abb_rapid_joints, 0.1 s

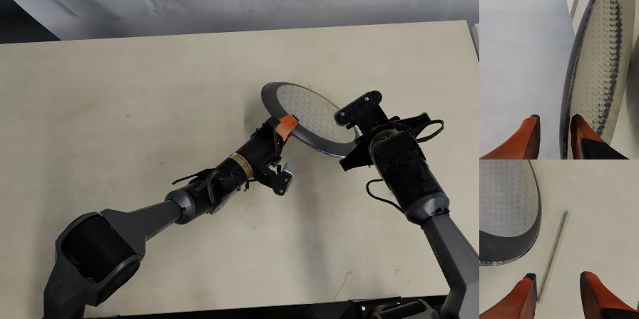R joints 9 80 -58 -24 49 -2, 332 -293 213, 50 -22 -84, 33 -84 43, 34. L joints -48 120 -67 2 -38 86, 383 -134 174, 66 -73 -17, -13 12 -98, 20. Camera 1 -12 982, 36 -2 -93, -6 -100 0
T_ROB_R: MoveAbsJ [9.1,79.7,-57.8,-24.1,48.8,-2.0], vmax, fine, tool0;
T_ROB_R: g_MoveTo 33.6;
T_ROB_L: MoveAbsJ [-48.4,119.7,-66.8,1.6,-37.6,86.3], vmax, fine, tool0;
T_ROB_L: g_MoveTo 19.7;

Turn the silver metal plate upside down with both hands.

T_ROB_R: MoveAbsJ [1.1,87.1,-63.5,-15.7,50.1,-7.6], vmax, fine, tool0;
T_ROB_R: g_MoveTo 34.5;
T_ROB_L: MoveAbsJ [-48.5,118.4,-62.1,2.3,-30.2,87.1], vmax, fine, tool0;
T_ROB_L: g_MoveTo 25.5;
